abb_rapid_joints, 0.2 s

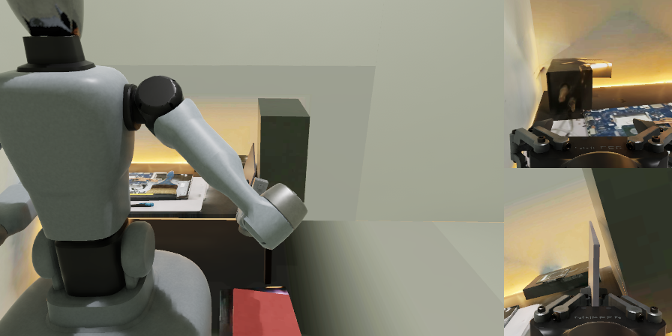R joints -112 48 39 106 60 24 -5, 412 -407 89, 100 4 -8, 1 -95 -31, 5. L joints 81 -80 -31 -115 -6 25 6, 535 208 87, 95 -13 -30, -14 -99 -3, 102. Camera -792 -378 643, 92 -3 -38, -3 -100 0
T_ROB_R: MoveAbsJ [-112.0,47.9,39.3,106.0,60.2,23.9,-5.3], vmax, fine, tool0;
T_ROB_R: g_MoveTo 5.1;
T_ROB_L: MoveAbsJ [81.3,-80.4,-30.9,-114.7,-6.4,24.7,5.8], vmax, fine, tool0;
T_ROB_L: g_MoveTo 101.8;

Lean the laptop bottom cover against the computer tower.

T_ROB_R: MoveAbsJ [-111.9,47.9,39.4,106.0,60.2,24.0,-5.3], vmax, fine, tool0;
T_ROB_R: g_MoveTo 0.4;
